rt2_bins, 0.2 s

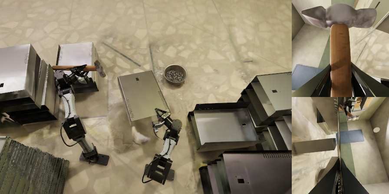R 320 -142 269, 60 80 4, 4 -8 100, 3. L 465 360 397, 87 -48 -1, -15 -26 -95, 39. Camera -258 -193 1364, 52 11 -85, 21 -98 0

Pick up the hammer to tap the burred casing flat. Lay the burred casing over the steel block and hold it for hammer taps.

0 127 128 113 127 132 130 255 136 114 127 128 128 121 255
